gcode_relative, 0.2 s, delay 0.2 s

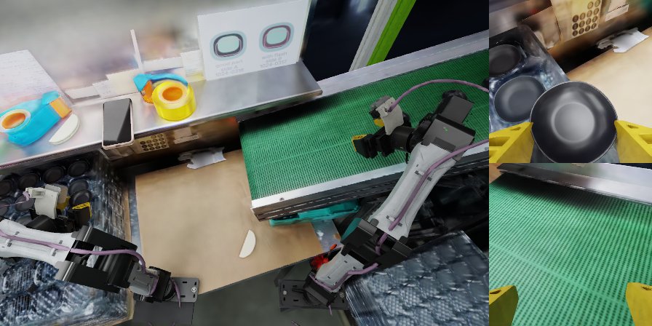R 363 -339 367, 69 43 -59, 62 -77 16, 78. L 179 447 260, 83 -19 -53, -23 -97 -2, 57. Camera -90 -33 927, 52 3 -85, 3 -100 -2

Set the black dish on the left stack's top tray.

T1 G91 G1 X7.1 Y-23.1 Z1.9 A-0.9 B-0.3 C-3.6 S77.7
T2 G91 G1 X-11.5 Y27.0 Z-2.2 A-0.1 B0.0 C3.6 S49.6
